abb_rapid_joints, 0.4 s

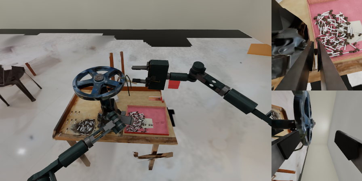R joints -31 69 32 -70 -40 -47 9, 632 3 445, 8 100 1, -1 -1 100, 70. L joints -104 -104 138 -75 16 70 -38, 606 74 79, 48 -13 -87, -24 -97 1, 6. Torso joints 140. Base. Camera 103 0 825, 73 0 -68, 0 -100 0
T_ROB_R: MoveAbsJ [-30.7,68.9,32.4,-70.3,-40.1,-47.1,9.2], vmax, fine, tool0;
T_ROB_R: g_MoveTo 70.1;
T_ROB_L: MoveAbsJ [-103.9,-103.7,137.9,-75.5,15.9,70.5,-37.8], vmax, fine, tool0;
T_ROB_L: g_MoveTo 6.0;
Set_torso [140.1];
Set_base [0.0,0.0,0.0];

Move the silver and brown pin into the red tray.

T_ROB_R: g_MoveTo 69.8;
T_ROB_L: MoveAbsJ [-109.4,-110.4,139.0,-59.8,16.0,63.5,-39.2], vmax, fine, tool0;
T_ROB_L: g_MoveTo 1.9;
